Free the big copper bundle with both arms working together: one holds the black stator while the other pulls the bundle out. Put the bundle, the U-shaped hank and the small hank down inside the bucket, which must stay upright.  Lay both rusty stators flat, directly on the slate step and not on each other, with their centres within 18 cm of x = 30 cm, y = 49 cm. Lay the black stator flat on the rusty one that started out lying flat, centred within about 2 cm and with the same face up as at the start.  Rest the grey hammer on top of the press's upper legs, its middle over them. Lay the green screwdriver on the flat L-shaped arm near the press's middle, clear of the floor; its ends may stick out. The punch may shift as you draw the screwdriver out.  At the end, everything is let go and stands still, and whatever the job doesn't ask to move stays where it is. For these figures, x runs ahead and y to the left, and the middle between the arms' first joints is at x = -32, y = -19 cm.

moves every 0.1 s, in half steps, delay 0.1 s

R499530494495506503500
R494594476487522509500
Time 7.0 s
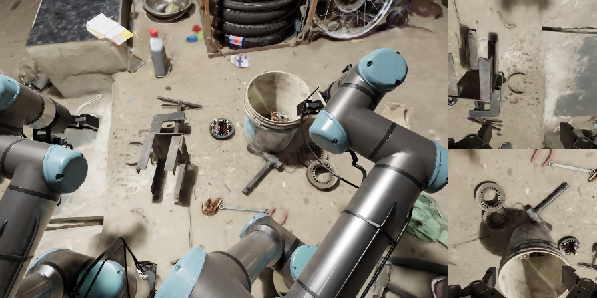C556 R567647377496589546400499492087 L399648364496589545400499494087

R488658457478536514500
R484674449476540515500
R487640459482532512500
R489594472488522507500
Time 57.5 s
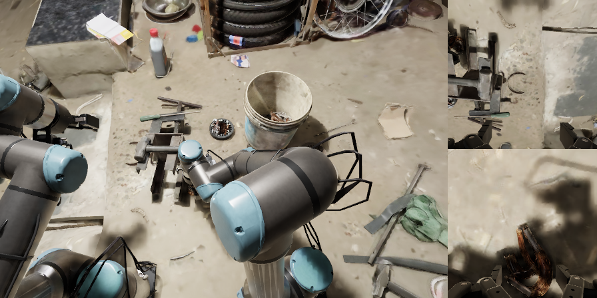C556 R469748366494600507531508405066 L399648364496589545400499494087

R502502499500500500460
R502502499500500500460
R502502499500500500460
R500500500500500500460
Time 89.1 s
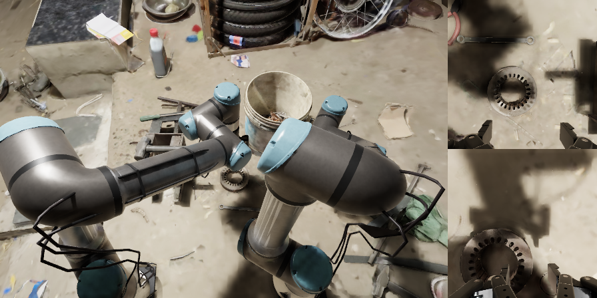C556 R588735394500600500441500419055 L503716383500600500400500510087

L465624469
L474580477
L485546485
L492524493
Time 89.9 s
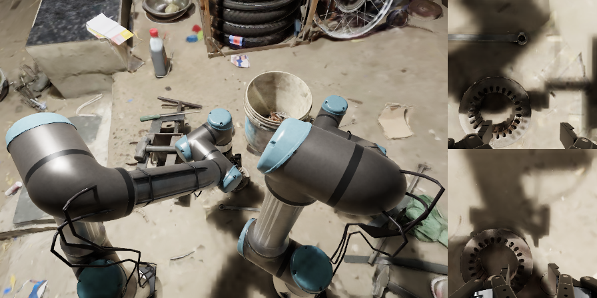C556 R588735394500600500441500419055 L498734379500600500400500510087

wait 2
L503512496500500500481
L503522494500500500481
L503524494500500500481
L503528494
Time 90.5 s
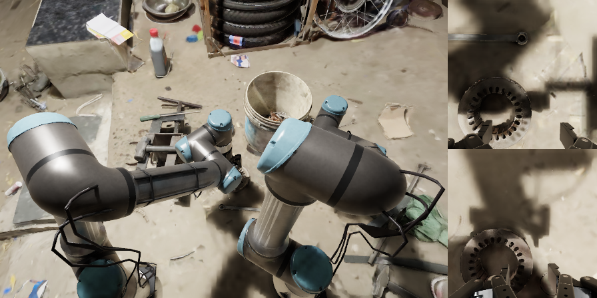C556 R588735394500600500441500419055 L498736378500600500400500510083

L503528494500500500475
L504528495500500500487
L503528496500500500486
L503524496500500500486
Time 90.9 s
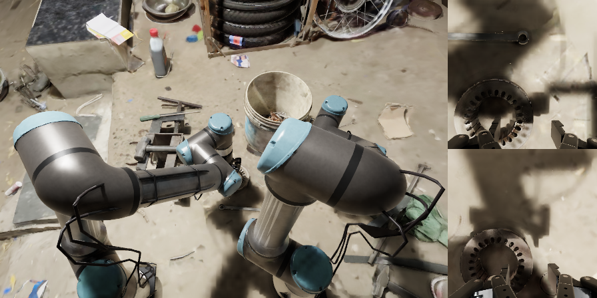C556 R588735394500600500441500419055 L498739378500600500400500510065

L503522496500500500493
L501520497
L502520499
L502518499
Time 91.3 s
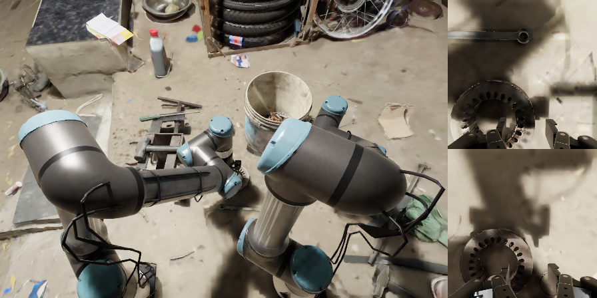C556 R588735394500600500441500419055 L498742377500600500400500510055

L502516499
L502514499
L500514500
L500512500
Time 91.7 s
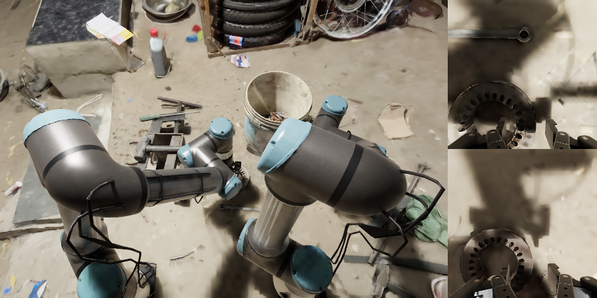C556 R588735394500600500441500419055 L498744377500600500400500510055

L500512500
L500510500
L500510500
L500508500
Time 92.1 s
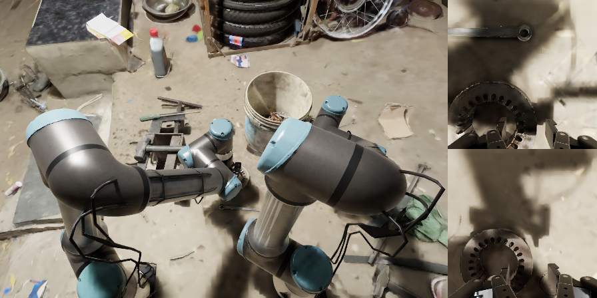C556 R588735394500600500441500419055 L498745377500600500400500510055

L500508500
L500508500
L500508500
L500508500
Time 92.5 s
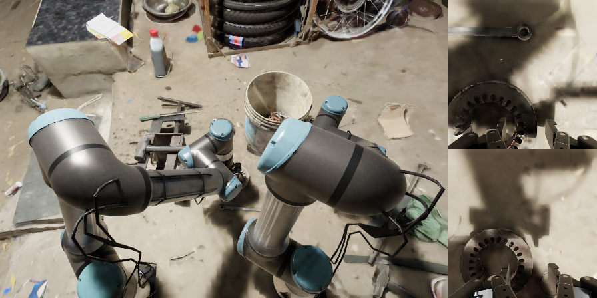C556 R588735394500600500441500419055 L498746377500600500400500510055

L500508500
L500508500
L500508500
L500506500500500500460
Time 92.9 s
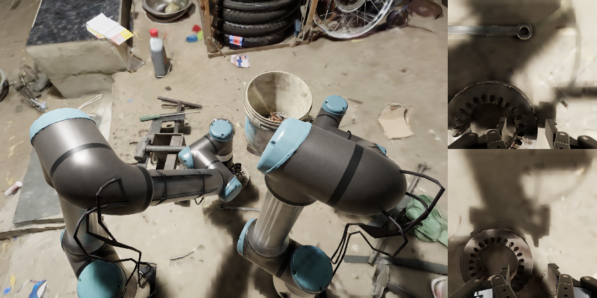C556 R588735394500600500441500419055 L498747377500600500400500510055

L500504500500500500460
L500500500500500500460
hold
L500500500500500500460
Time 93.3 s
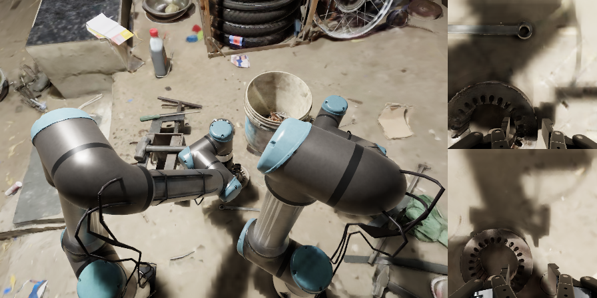C556 R588735394500600500441500419055 L498747377500600500400500510039

L500500500500500500468
L500498500500500500471
L500498500500500500471
L500474500500500500471
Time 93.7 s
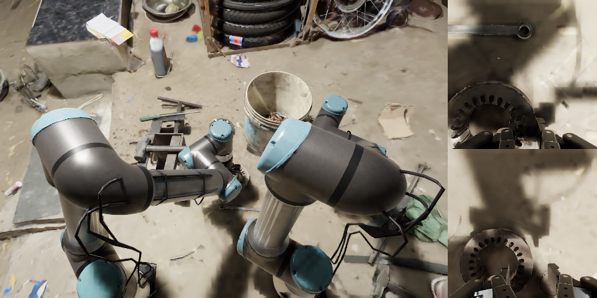C556 R588735394500600500441500419055 L498747377500600500400500510029

L502448499
L502404492500486500490
L509364486502472499490
L511338478502458499490
L512322471502448499490
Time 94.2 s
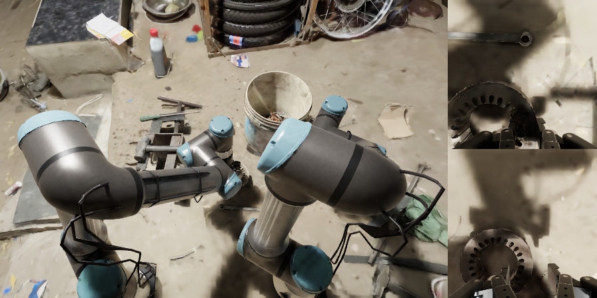C556 R588735394500600500441500419055 L498739376499600499400499505029

L508360477502458499490
L509356475501454497490
L508352473501452497490
L509336470501446497490
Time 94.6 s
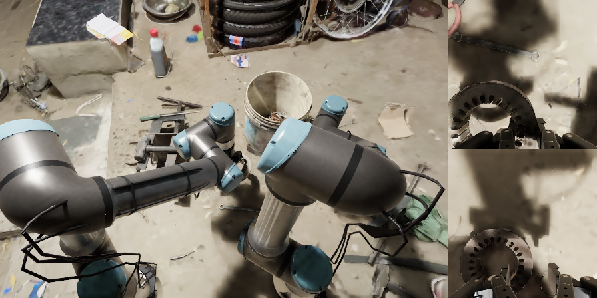C556 R588735394500600500441500419055 L499721373499600500401499485029

L512324467502442499490
L509360475502454499490
L507372476502458499490
L507384478502462499490
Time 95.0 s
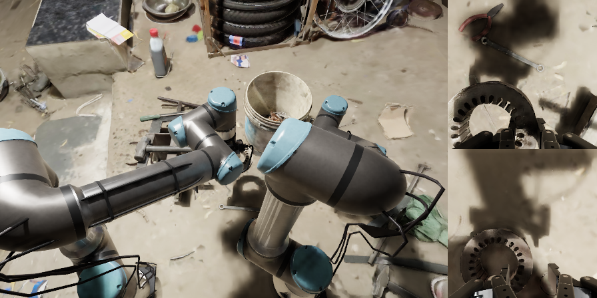C556 R588735394500600500441500419055 L500703369499600499407499464029

L505412484502472499490
L504438491502482499490
L503462494502490499490
L504476498
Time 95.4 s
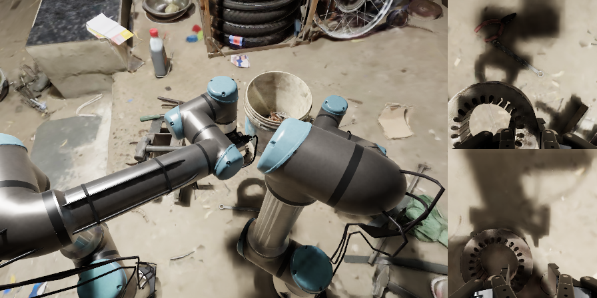C556 R588735394500600500441500419055 L501692367499600500412499453029

L502484499
L503488501
L501490502
L501492502
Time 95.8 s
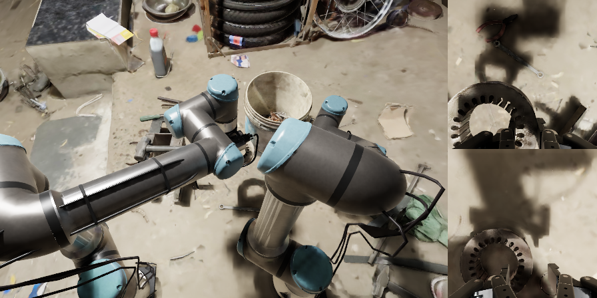C556 R588735394500600500441500419055 L501691367499600500413499451029

L499492510
L489494531
L474498562
L451504603499498498490
L424510645
L388516685
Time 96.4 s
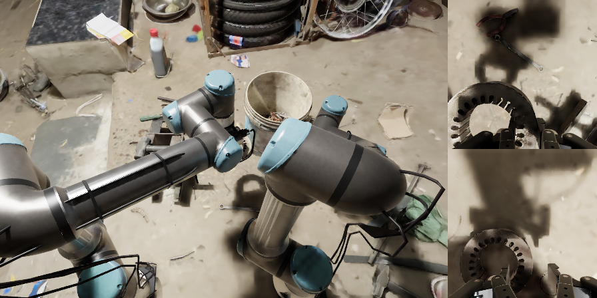C556 R588735394500600500441500419055 L498691373499600500413499451029

L347524718501496497490
L371520678
L334528694
L290538706502496499490
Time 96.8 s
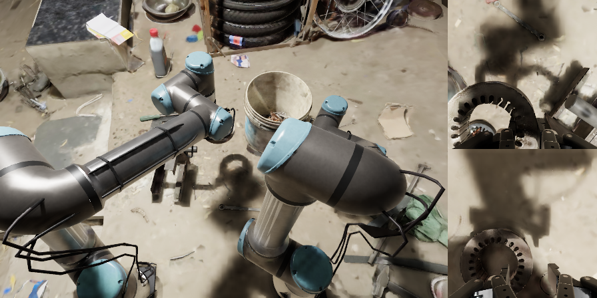C556 R588735394500600500441500419055 L483694396500600499413499450029

L323530665
L269542683
L321532632
L258544650502496499490
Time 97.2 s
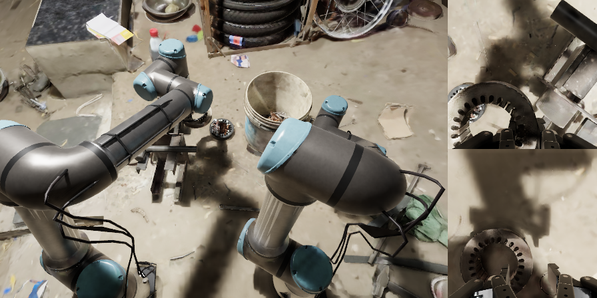C556 R588735394500600500441500419055 L460699417500600499414499449029

L310534611
L238550625
L292538591
L217556598502496499490
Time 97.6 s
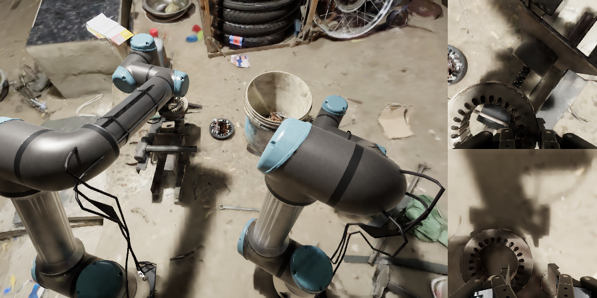C556 R588735394500600500441500419055 L434705433500600499415499448029

L278542569
L202560567
L267546548
L193564538503498501490
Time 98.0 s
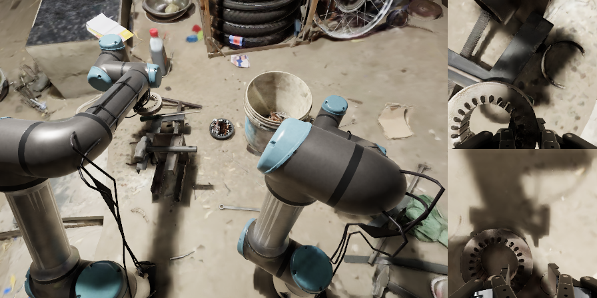C556 R588735394500600500441500419055 L404711442500600499415500447029

L263548523
L194566505501496502490
L263550498
L202568474
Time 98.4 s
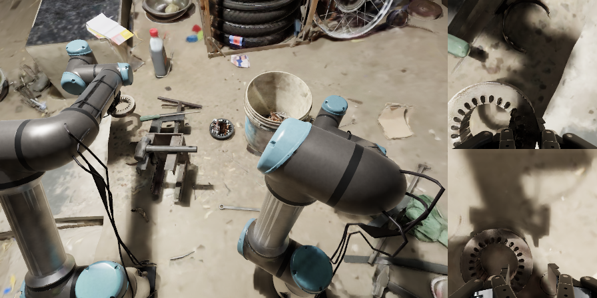C556 R588735394500600500441500419055 L372719445500600499416500446029

L271550475
L218566449
L286550456
L245562431502498499490
